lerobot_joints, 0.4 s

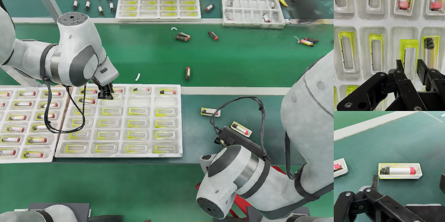R joints -6 21 54 -165 -97 104 -5, 308 -265 45, 70 -50 -51, -57 -82 1, 87. L joints -25 12 9 -140 -4 151 78, 466 234 66, -1 0 -100, 100 0 -1, 26. Camera 71 1 714, 45 1 -89, 2 -100 0
{"right_j1.pos": -6.2, "right_j2.pos": 20.6, "right_j3.pos": 53.9, "right_j4.pos": -165.2, "right_j5.pos": -96.9, "right_j6.pos": 104.2, "right_j7.pos": -4.5, "right_grip.pos": 100, "left_j1.pos": -24.7, "left_j2.pos": 11.7, "left_j3.pos": 9.0, "left_j4.pos": -140.4, "left_j5.pos": -3.6, "left_j6.pos": 151.4, "left_j7.pos": 78.4, "left_grip.pos": 29}

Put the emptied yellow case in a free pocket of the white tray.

{"right_j1.pos": -3.6, "right_j2.pos": 23.2, "right_j3.pos": 51.8, "right_j4.pos": -164.7, "right_j5.pos": -98.7, "right_j6.pos": 100.6, "right_j7.pos": -2.4, "right_grip.pos": 100, "left_j1.pos": -24.7, "left_j2.pos": 11.7, "left_j3.pos": 9.3, "left_j4.pos": -141.0, "left_j5.pos": -3.6, "left_j6.pos": 152.0, "left_j7.pos": 78.5, "left_grip.pos": 0}
